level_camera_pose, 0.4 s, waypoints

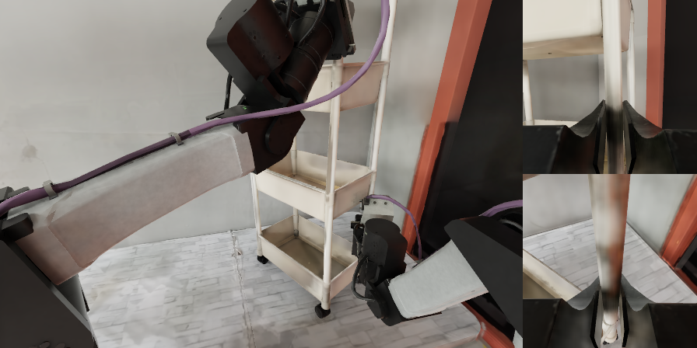R 254 402 525, 29 0 96, 96 -5 -29, 14. L 123 -74 433, 45 -69 57, 79 1 -61, 16. Camera 567, -2 40 92, 100 4 0
R563601381529500596596495471014 L531482358545431557579501439016

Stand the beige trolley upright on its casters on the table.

R565603380534494594594502466000 L531484356546427550578506438000
